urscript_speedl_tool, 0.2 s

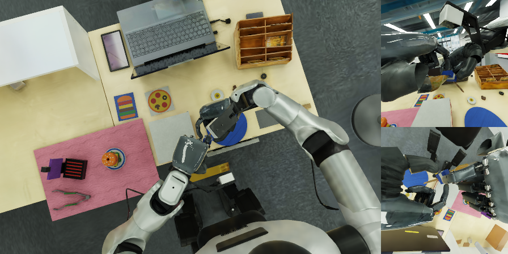R 57 980 26, -17 48 -86, -96 12 26, 34, tips 27 107 127, 18 147 136, 2 107 74, -20 110 78, -39 109 74. L 52 971 15, 24 86 45, -16 49 -86, 12, tips 56 -118 110, 55 -137 127, 28 -105 68, 7 -114 72, -12 -119 68. Camera 1263, 0 100 6, 100 0 0

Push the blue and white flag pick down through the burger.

speedl(in_tool([-0.029, -0.015, -0.098, 0.00, 0.00, 0.00]), a=5) # right
rq_move(144) # right
set_thumb([0.000, 0.000, 0.000]) # right
set_index([0.000, 0.000, 0.000]) # right
set_middle([0.000, 0.000, 0.000]) # right
set_ring([0.000, 0.000, 0.000]) # right
set_little([0.000, 0.000, 0.000]) # right
speedl(in_tool([0.000, 0.000, 0.000, 0.00, 0.00, 0.00]), a=5) # left
rq_move(255) # left
set_thumb([0.000, 0.000, 0.000]) # left
set_index([0.000, 0.000, 0.000]) # left
set_middle([0.000, 0.000, 0.000]) # left
set_ring([0.000, 0.000, 0.000]) # left
set_little([0.000, 0.000, 0.000]) # left
